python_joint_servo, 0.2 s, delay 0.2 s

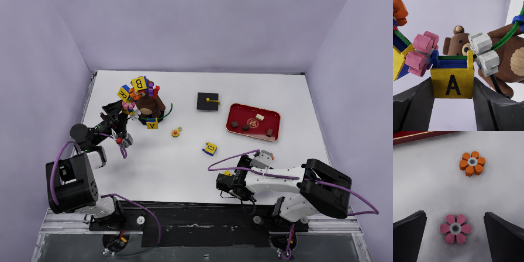R joints 65 81 32 -55 64 106, 189 -225 57, 77 -48 -42, -53 -85 0, 69. L joints 19 85 26 70 67 67, 369 280 221, 67 -74 7, -11 -19 -97, 43. Camera -172 12 949, 52 0 -86, -1 -100 0
right.servo_j([1.128, 1.422, 0.567, -0.969, 1.110, 1.842])
right.gripper.move(0.069)
left.servo_j([0.330, 1.478, 0.446, 1.228, 1.161, 1.166])
left.gripper.move(0.043)

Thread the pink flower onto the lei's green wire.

right.servo_j([1.142, 1.492, 0.525, -0.881, 1.099, 1.873])
right.gripper.move(0.070)
left.gripper.move(0.000)
